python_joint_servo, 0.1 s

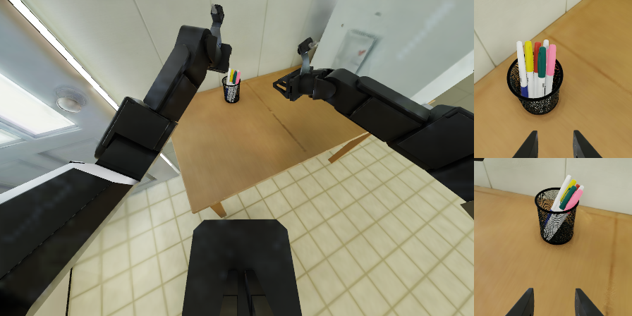R joints -53 42 58 -94 -64 0 28, 672 -123 200, 68 63 -38, 68 -73 0, 26. L joints 52 -13 -37 85 33 16 -68, 736 66 229, 74 -30 -61, -37 -93 0, 23. Torso joints 100. Base. Camera 220 25 470, 50 -1 -87, -1 -100 0
right.servo_j([-0.918, 0.740, 1.016, -1.644, -1.115, 0.001, 0.492])
right.gripper.move(0.026)
left.servo_j([0.908, -0.229, -0.651, 1.477, 0.578, 0.283, -1.180])
left.gripper.move(0.023)
torso.move(0.100)
base.move(0.000, 0.000, 0.000)

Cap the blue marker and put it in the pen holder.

finish()
